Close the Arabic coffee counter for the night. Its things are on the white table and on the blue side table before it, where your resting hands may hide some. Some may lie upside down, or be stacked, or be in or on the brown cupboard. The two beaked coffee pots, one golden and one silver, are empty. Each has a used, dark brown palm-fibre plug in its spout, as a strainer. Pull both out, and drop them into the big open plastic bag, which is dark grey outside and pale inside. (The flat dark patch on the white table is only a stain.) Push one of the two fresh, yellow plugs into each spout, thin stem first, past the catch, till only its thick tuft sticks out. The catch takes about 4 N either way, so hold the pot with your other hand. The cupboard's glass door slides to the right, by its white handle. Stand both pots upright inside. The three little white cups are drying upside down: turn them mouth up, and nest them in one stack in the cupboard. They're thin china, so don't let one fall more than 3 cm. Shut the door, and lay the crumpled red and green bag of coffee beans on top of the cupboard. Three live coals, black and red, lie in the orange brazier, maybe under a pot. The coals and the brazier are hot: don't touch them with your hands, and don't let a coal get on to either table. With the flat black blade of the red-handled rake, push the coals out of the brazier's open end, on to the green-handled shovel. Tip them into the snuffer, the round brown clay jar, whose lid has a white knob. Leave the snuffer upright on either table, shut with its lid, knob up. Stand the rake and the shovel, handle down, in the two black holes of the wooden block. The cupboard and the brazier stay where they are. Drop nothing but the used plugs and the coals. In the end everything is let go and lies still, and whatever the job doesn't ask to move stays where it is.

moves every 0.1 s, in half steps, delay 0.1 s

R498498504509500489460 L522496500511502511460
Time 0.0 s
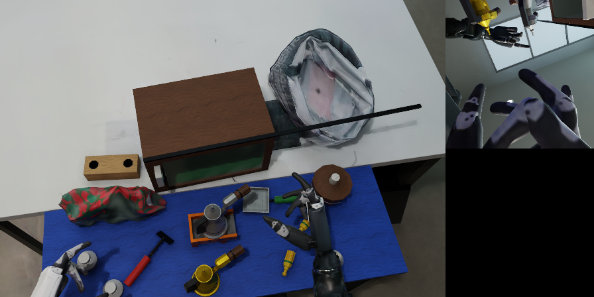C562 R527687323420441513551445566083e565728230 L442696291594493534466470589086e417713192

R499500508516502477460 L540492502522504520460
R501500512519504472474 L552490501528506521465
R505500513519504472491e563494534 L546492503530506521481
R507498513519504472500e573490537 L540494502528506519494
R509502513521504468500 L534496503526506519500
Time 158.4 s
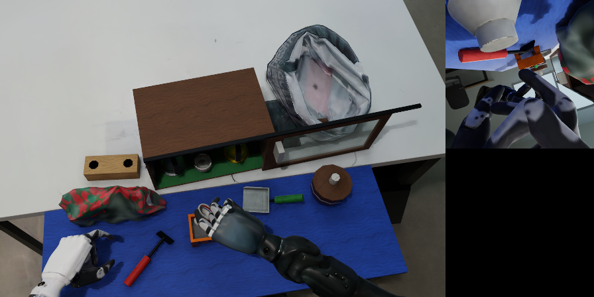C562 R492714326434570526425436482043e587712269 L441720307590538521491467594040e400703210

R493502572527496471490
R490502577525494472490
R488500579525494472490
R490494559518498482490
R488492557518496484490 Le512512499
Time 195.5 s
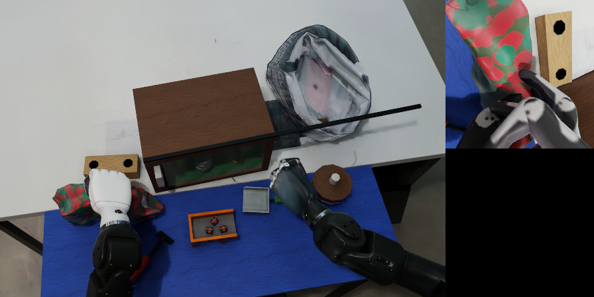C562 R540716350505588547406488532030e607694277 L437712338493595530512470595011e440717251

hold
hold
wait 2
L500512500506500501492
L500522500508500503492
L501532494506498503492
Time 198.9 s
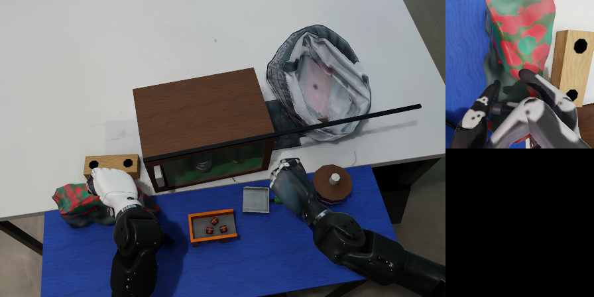C562 R540716350505588547406488532030e607694277 L435717337484598512490486599058e452715258

L485508511481494504500
L495514508494496501500
L498522498
L500522496e519510488
L502514496498500500460e519508492
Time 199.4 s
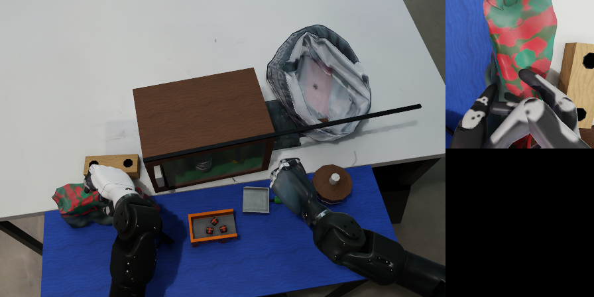C562 R540716350505588547406488532030e607694277 L432720338480598501487496599058e453713262

L506512497498500498460
L502506498498500498461
L502506498498500498462
L502504498500502498462
L502504500
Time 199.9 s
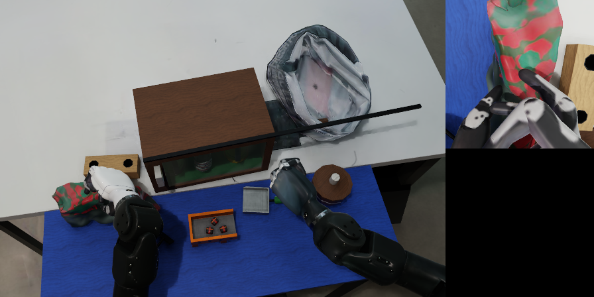C562 R540716350505588547406488532030e607694277 L432721338480598501486496599041e455713261

L502492500
L504478500
L500460502
L498448504
L497458506
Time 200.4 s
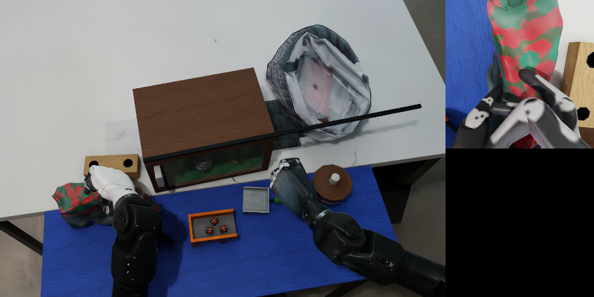C562 R540716350505588547406488532030e607694277 L432719337481598499487499599041e455713262

L502480504
L500492502
L498494500
L500494500
L500494500
L498496500
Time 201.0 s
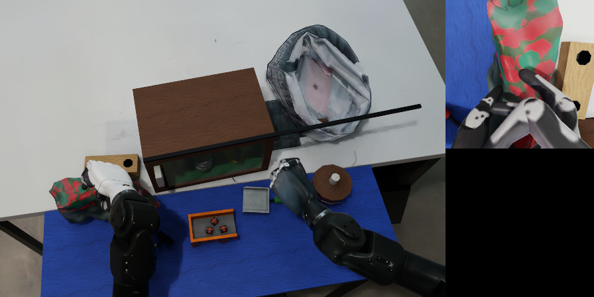C562 R540716350505588547406488532030e607694277 L432715338482598501488497599041e456711264

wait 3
R530492501496504500500 L486480503506506505490
R558484502494508499500 L471460505509516509490
R562480506498508498500 L469462505509514509490
R566484505496508496500 L465454505513510509490
R568484503494508497500 L469442511516512506490e430484501
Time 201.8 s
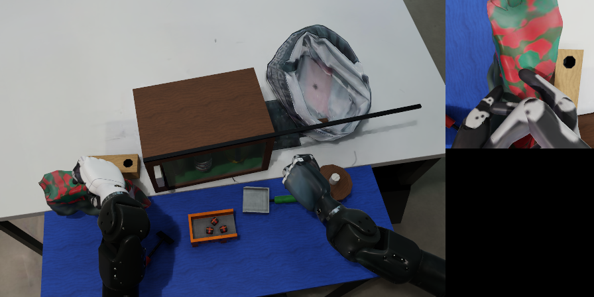C562 R548713351505590544407488536030e613690276 L428708339477597507496491600040e451711264

R576476505496510498500 L467432513518512506490e417476506
R578478506494510497500 L464422517520504506490
R580478504494510495500 L478422522520502502490
R582476504496510496500 L489422525518504498490e453458526
R552484503498506498500 L496448518512504497490e452466515
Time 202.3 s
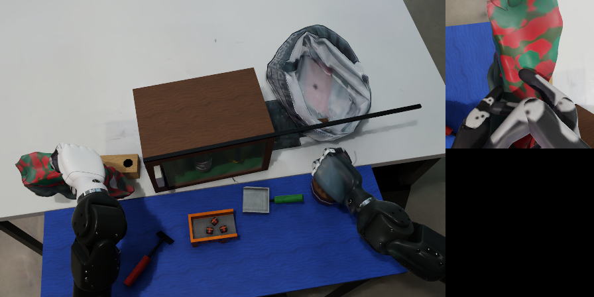C562 R564708352509592538411490544030e622683272 L423693342476595522503478598040e439706266

R550486503498506498500 L492444517510500499490
R554486501494508497500 L506438525513500495490
R566482505494510497500 L517428532515502491490
R544486504498506496500 L527426533513502491490
R522492504 L533430533511502491490
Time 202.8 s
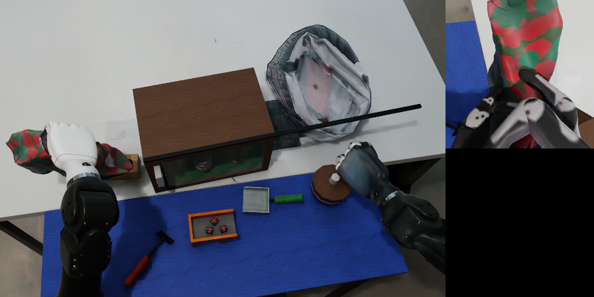C562 R576705352511593534413492549030e628677269 L423679347480593532503468595040e437698273

R504498500 L543432534511502489490
L545436533509502491490
L553440533509504491490
L557440534509506491490
L536460522505504494490
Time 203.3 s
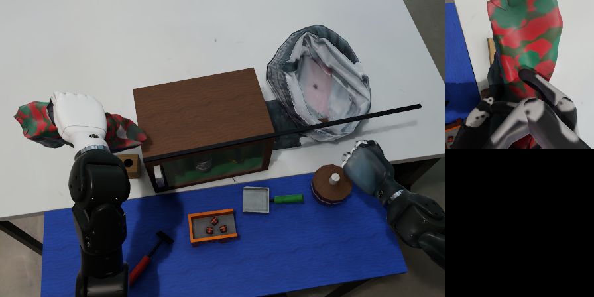C562 R578704352512593534414493550030e629675269 L432665355486591538501462592040e449689283

L542464520505504494490
L552466523503504494490
L567458529503506494490
L546468519503506494490
L549474517502506496490
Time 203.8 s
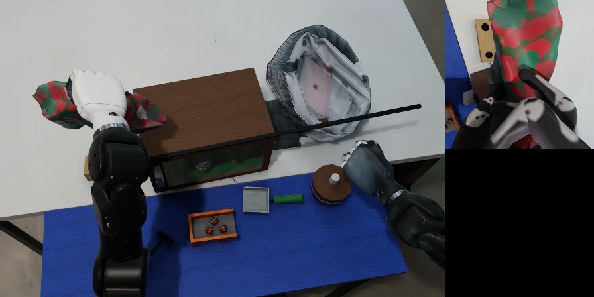C562 R578704352512593534413493550030e629675269 L443656360491591540503460592040e459682288

L560480520500506498490
L574478525498506500490
L557482518500506500490
L555488517500506500490
L564496520498504502490
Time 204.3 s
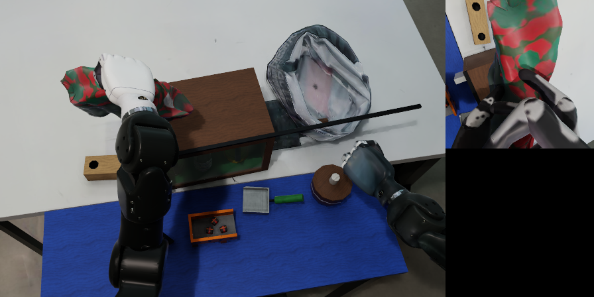C562 R578704352512593534413493550030e629675269 L455653364493592539505461592039e467676290

L576500526496506504490
L559496518498508502490e520480506
L551504517496504502490e518480504
L552514523493500505490
L566520529493502507490
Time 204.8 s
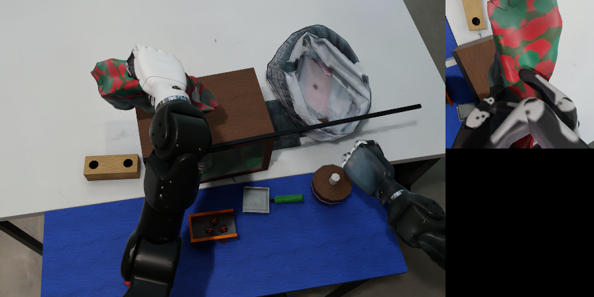C562 R578704352512593534413493550030e629675269 L468655369491594534507466594039e473671291

L555510517496504504490
L546518519496502504490
L546530527493498505490
L553540529489498507490
L542524518493500505490
